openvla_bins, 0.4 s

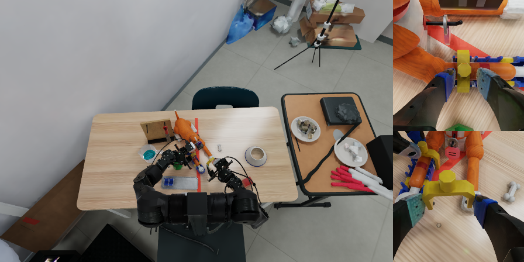R 81 173 1269, -53 -43 73, 78 -60 21, 51. L -27 141 1314, 56 5 83, 53 74 -41, 23. Camera 1276, -1 -46 -89

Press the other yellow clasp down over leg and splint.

128 128 128 128 128 128 27 126 126 116 128 128 129 64
